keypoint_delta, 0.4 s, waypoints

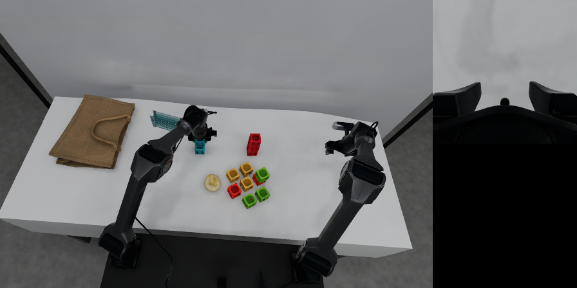R 522 970 528, 2 99 17, -99 0 11, 69. L -55 997 602, 0 99 15, -100 0 1, 44. Camera 1101, 1 86 50, 100 -2 0

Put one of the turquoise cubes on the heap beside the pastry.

R500500500504500499496500501 L548468452529500513490501477
